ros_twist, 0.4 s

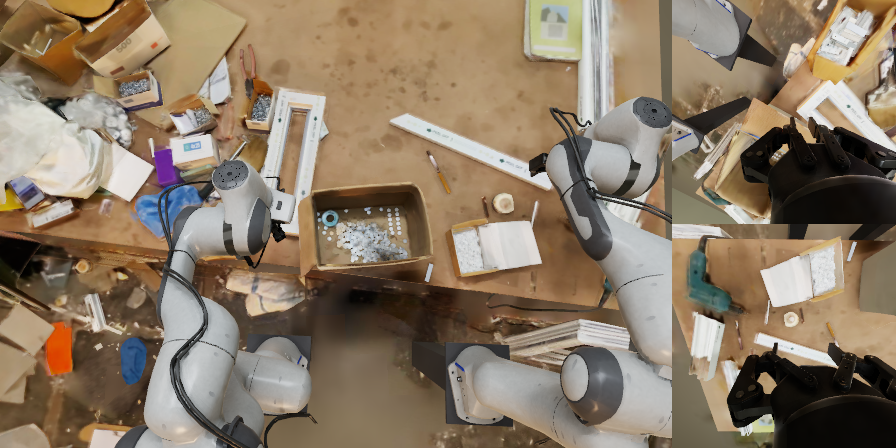R 530 -404 310, 0 0 -100, 8 100 0, 87. L 371 306 256, -9 -10 -99, 81 57 -14, 29. Camera 174 135 1285, 20 1 -98, 4 -100 0

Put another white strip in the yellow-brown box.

right_twist: {linear: {x: 0.000, y: 0.000, z: 0.000}, angular: {x: 0.00, y: 0.00, z: 0.00}}
right_gripper: {position: 0.088}
left_twist: {linear: {x: 0.000, y: -0.144, z: 0.020}, angular: {x: -0.13, y: -0.04, z: -0.57}}
left_gripper: {position: 0.029}
